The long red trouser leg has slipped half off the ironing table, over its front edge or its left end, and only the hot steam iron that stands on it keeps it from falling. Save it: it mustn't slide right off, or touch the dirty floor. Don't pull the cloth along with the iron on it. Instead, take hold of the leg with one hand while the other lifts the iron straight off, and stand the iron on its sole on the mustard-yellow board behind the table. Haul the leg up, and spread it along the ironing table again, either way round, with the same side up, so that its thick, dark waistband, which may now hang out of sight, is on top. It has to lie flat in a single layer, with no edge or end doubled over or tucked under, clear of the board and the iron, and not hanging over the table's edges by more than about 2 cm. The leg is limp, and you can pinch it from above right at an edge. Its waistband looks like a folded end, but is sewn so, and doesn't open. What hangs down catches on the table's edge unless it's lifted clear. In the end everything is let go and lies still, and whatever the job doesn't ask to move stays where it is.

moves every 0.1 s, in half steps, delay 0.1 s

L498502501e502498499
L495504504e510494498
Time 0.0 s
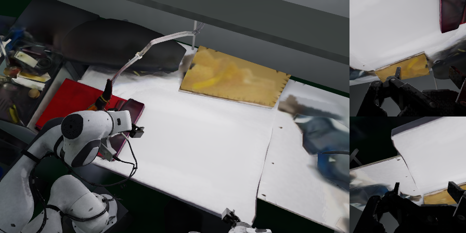C567 R559745257528590534423500564088e452696155 L460737347534586538425501566088e366698227

L490510511497502503500e520488495
L482516519497504503500e534480493
L478522525496504506500e545472493
L474524529496504506500e551472492
L471528533494504505500e559466495
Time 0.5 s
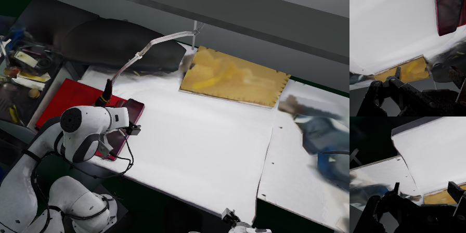C567 R559745257528590534423500564088e452696155 L456741350532588535427500568088e373695225

L464530538493504503500e566464501
L456532539495506504500e571464501
L452536539495506502500e573466507
L446538542496506500500e575464517
L441542544496506500500e575462525
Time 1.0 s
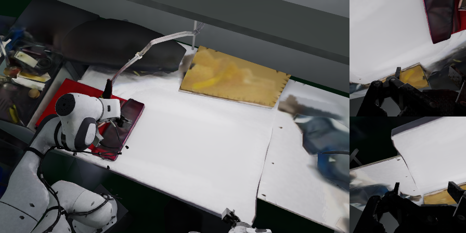C567 R559745257528590534423500564088e452696155 L443751361531591528430502572088e391685228

L436542542497504497500e574464533
L430544540498504495500e569466541
L423544539499504494500e563468548
L422546535500502496500e556470556
L419546534504500494500e549472561
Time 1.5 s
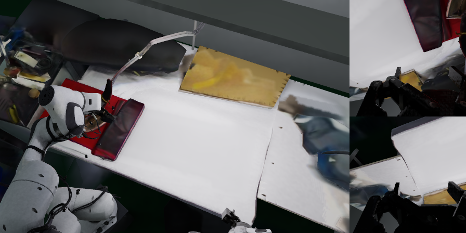C567 R559745257528590534423500564088e452696155 L425762370535590525432506573088e405678236

L416546529505500491500e539476563
L412548524507500490500e530478567
L415544521507500492500e521482567
L415544516508498494500e513484564
L417542511509496496500e507488558
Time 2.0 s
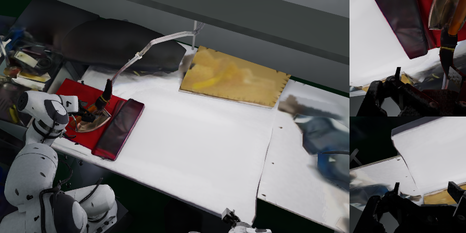C567 R559745257528590534423500564088e452696155 L400775376541586530432507573088e413672254

L422540507511496495500e500492555
L428536502512496497500e496494550
L434534499510496498500e491496543
L442530498508494499500e489496538
L449526499508496499500e487498534
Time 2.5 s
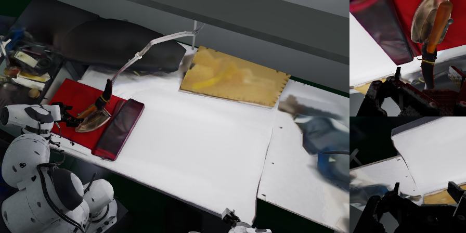C567 R559745257528590534423500564088e452696155 L383784376542582539429503570088e413670265

L460520498506496499500e490498526
L473514499504498500500e491500519
L485508500e496500511
L494504501e498500505
hold
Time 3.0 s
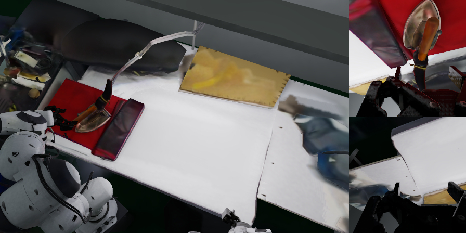C567 R559745257528590534423500564088e452696155 L375788375541580543428500569088e411670270

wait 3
R500498504e503496501
R501496513e513486505
R502490530497500503500e529472511
R503488547495498504500e547454521
R505484564494498505500e561444529
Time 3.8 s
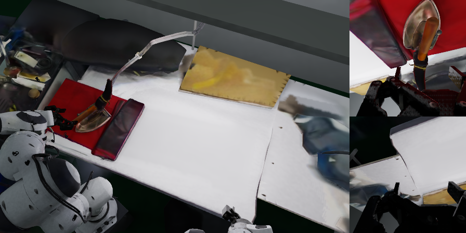C567 R559744261527590533423500563088e455693157 L375788375541580543428500569088e411670270

R502484578494498505500e567442538
R497486596492496506500e578438551
R492490613492496506500e585436567
R481498629492496506500e587440581
R468506644490494507500e587448597
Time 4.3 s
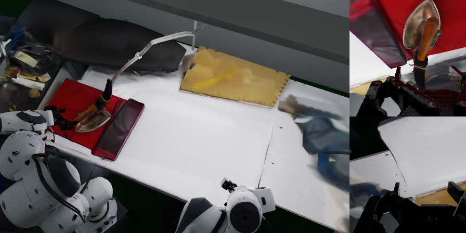C567 R557741289520594528420500560088e476677173 L375788375541580543428500569088e411670270

R454520657489494505500e586456613
R439532666489494505500e578468629
R418548668489492505500e567484639
R398562669490492507500e553500647
R380576663490492507500e538516654
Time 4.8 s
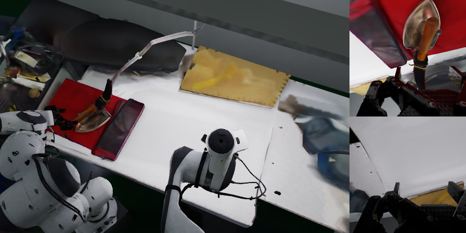C567 R539750327514597520416500554088e492671201 L375788375541580543428500569088e411670270

R361590655490492507500e521530653
R347602639489492505500e505546649
R335612620491492504500e490558643
R331618598491494504500e475568630
R335620576492496506500e468576615
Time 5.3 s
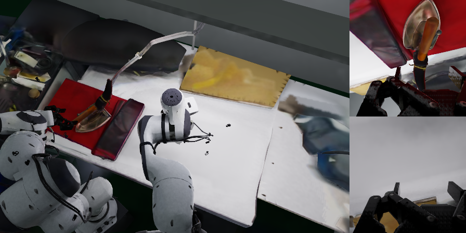C567 R493781365506599511411500546088e494683241 L375788375541580543428500569088e411670270

R337622558491496504500e461582603
R343618540491496504500e454584589
R359610524491498504500e453580571
R378598511493498503500e457574556
R396586503495498502500e462566543
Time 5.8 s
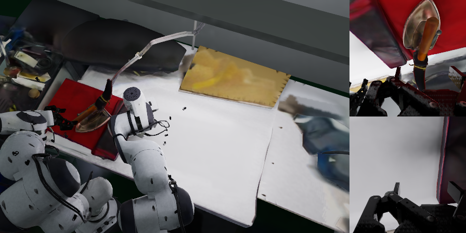C567 R456810373501600503410500543088e484700262 L375788375541580543428500569088e411670270

R418568498496500502500e467554530
R444548497496500502500e477540521
R471526500e488524512
R492508501e496512506
hold
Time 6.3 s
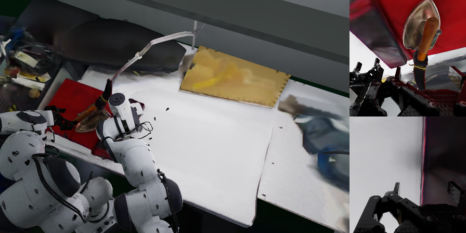C567 R439824372500600500409500542088e478711268 L375788375541580543428500569088e411670270

hold
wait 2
R499504503499500498477
R495510502499500498477
R492512506500500500479
R492514506500500500468
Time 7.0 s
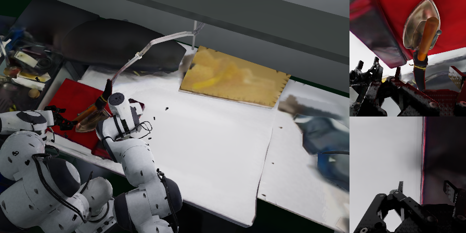C567 R439825372500600499409500542071e477712268 L375788375541580543428500569088e411670270

R494512507500500500478
R495512504500500500480
R496514502500500500487
R499514503
R499514503
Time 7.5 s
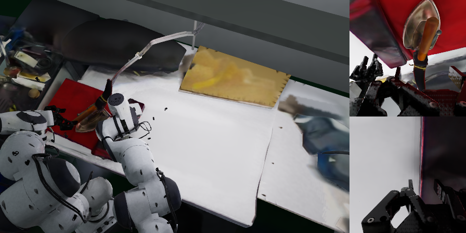C567 R438828372500600499409500542044e477715270 L375788375541580543428500569088e411670270

R499516503
R499514503
R499514503
R500514504
R500516504
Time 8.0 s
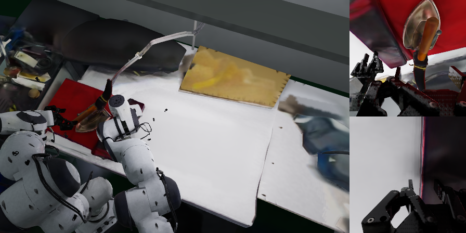C567 R438831372500600499409500542044e477716270 L375788375541580543428500569088e411670270

R500516504
R499516503
R499516503
R499518503
R500500500
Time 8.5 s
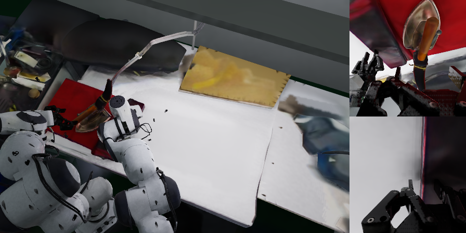C567 R438833372500600499409500542044e476717271 L375788375541580543428500569088e411670270

hold
hold
hold
R500504500500500500460
R500502500500500500460
R502502499500500500460
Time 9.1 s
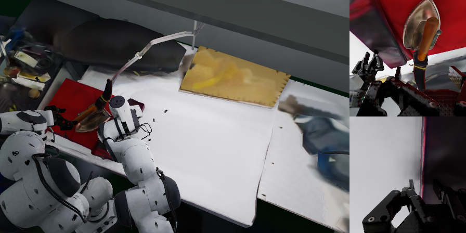C567 R437832373500600499409500542037e476717271 L375788375541580543428500569088e411670270

R503504497498500501469
R503504497498500501478
R503504497497500499486
R505504498499500498491
R505502498499500498491
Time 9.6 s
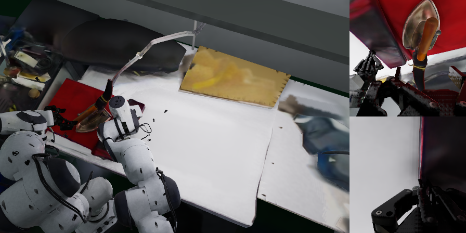C567 R437832373499600500409500542009e476717271 L375788375541580543428500569088e410670272

R505502498499500498491
R505502498
R505502498
R505502498
R505502498
R505502498
R505502498
R505502498
R505502498
R505502498
R505502498
R505502498
R505502498
R505502498 L510522517502502499494
R505502498 L520544535502504499494
R505502498 L517542534500502500495
R505502498 L514536535500502500494
R505502498 L518536536502504499494
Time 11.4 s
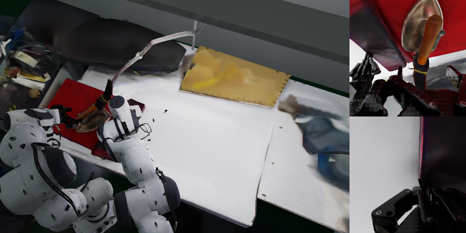C567 R437832373500600500409500542009e476717271 L378795380542580542429500570081e406670279

R505502498 L518538531500504500495
R505502498 L516540535500504500494
R505502498 L516536536502504499494
R505502498 L517538532500502500495
R505502498 L514538531501502502500
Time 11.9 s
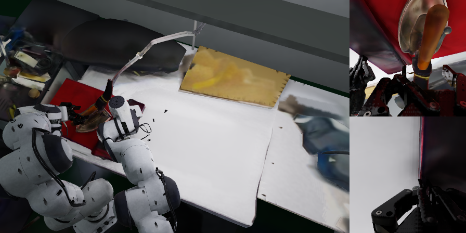C567 R437832373500600500409500542009e476717271 L383806388545580541432501573069e401673290

R505502498 L514526527
R505502498 L514528522
R505502498 L513526520
R505502498 L511518515
R505502498 L509518511
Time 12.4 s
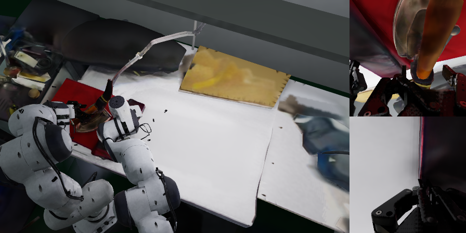C567 R437832373500600500409500542009e476717271 L387813394545580541432500574069e398676299

R505502498 L504512509
R505502498 L504506509
R505502498 L505506506
R505502498 L508512507
R505502498 L506512508
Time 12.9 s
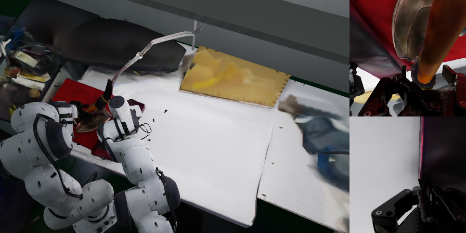C567 R437832373500600500409500542009e476717271 L389817395545580541432500574069e397677302

R505502498 L504510509
R505502498 L503508507
R505502498 L502504505500502500460
R505502498 L502500504500502500460
R505502498 L498498501500500500460
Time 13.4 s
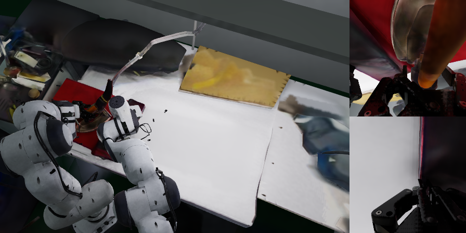C567 R437832373500600500409500542009e476717271 L390819396545580541433500574062e397678304

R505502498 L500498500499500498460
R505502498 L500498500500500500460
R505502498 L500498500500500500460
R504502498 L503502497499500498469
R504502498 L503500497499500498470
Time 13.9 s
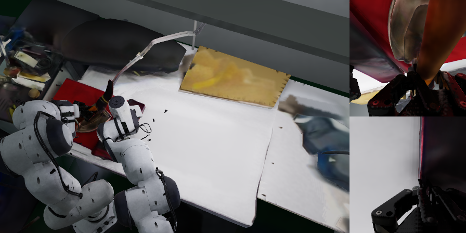C567 R437832372500600499409500542009e476717271 L390819397545580541433500574030e397678304

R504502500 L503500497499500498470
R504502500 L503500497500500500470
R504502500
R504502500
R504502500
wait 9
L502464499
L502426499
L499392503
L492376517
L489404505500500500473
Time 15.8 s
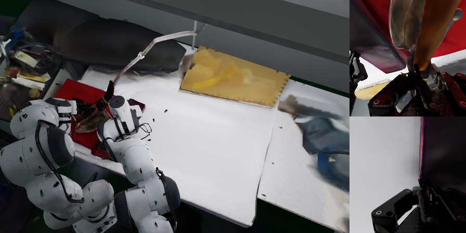C567 R438832372500600499409500542009e476717271 L391804396545579541433500574022e401674295

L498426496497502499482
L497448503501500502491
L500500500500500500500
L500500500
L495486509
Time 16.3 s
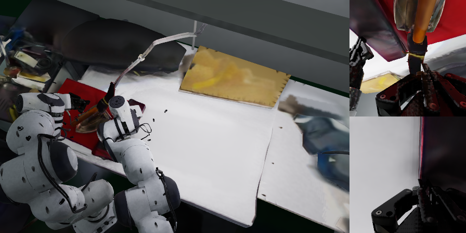C567 R438832372500600499409500542009e476717271 L391793395546579540433502574000e406671284

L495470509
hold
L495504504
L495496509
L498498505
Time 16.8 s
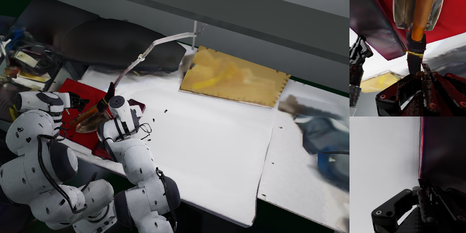C567 R438832372500600499409500542009e476717271 L390790396546579540433501574000e406671284

hold
hold
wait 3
L498512496501500502540
L497522493501500502540
L496532491500500500540
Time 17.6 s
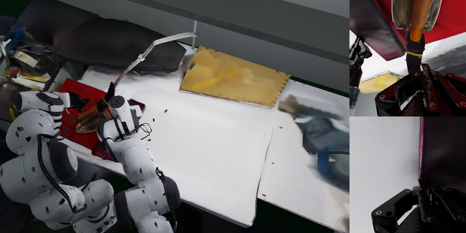C567 R438832372500600499409500542009e476717271 L390791396545579540433501574006e405671285

L494530492502500499540
L494546492502504499540
L495564489501508502538
L498546496501506502529
L498538501501506502521
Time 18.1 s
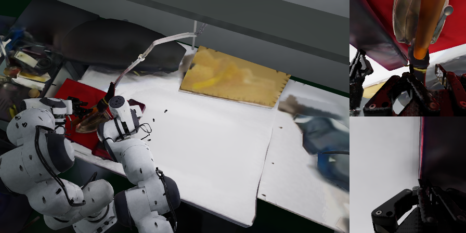C567 R438832372500600499409500542009e476717271 L389803393546580539436500577049e402673292

L501536497501506502512
L499550494498506501500
L501540502
L503524507
L504522505
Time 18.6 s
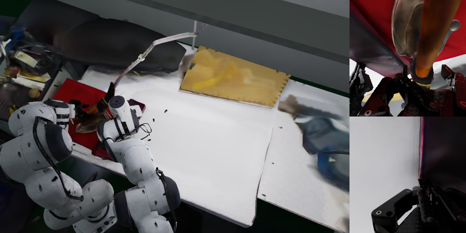C567 R438832372500600499409500542009e476717271 L389813393547580536439500579065e398676299

L503516503
L502512504
L501510502
L503514501
L503514503
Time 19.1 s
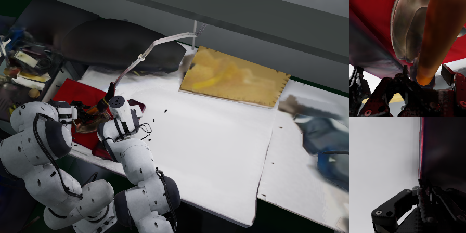C567 R438832372500600499409500542009e476717271 L390818393547580537439500579065e397677303

L502514504
L502512504
L501506502
hold
hold
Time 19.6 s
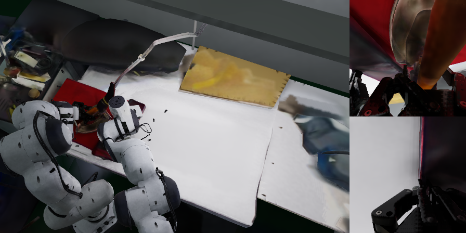C567 R438832372500600499409500542009e476717271 L390820394547580537439500579065e396679305

hold
L496492495502500499483
L491486491502500499483
L494488492500500500460
L499494494500500500460
